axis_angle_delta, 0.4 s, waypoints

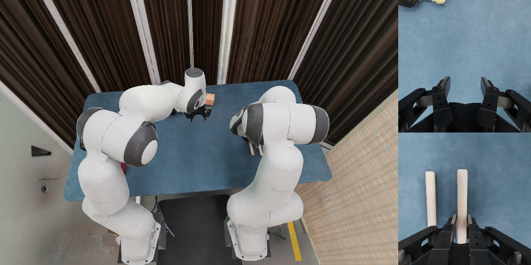R 426 -328 37, -2 2 -100, -7 100 2, 14. L 495 -40 174, 0 -4 -100, 5 -100 4, 50. Camera -169 -24 1135, 52 -1 -86, -4 -100 -1

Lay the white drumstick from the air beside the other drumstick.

right position: 1.0 -0.3 -1.5; rotation: -0.69 -0.40 -0.60 1.6; gripper: 0.0
left position: -0.5 1.0 0.0; rotation: 0.98 0.01 0.22 1.8; gripper: 5.0
